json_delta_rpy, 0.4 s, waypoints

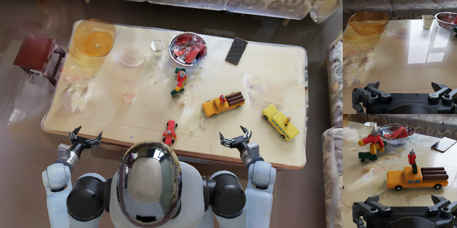R 294 -327 137, 77 22 -61, 28 -96 1, 103. L 305 327 140, 79 -22 -58, -27 -96 1, 103. Camera -12 -42 1298, 31 -1 -95, -2 -100 0

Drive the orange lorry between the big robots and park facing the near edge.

{"right": {"position": {"x": 16.1, "y": -7.3, "z": -1.1}, "rotation": {"roll": -2.9, "pitch": 1.9, "yaw": 6.7}}}
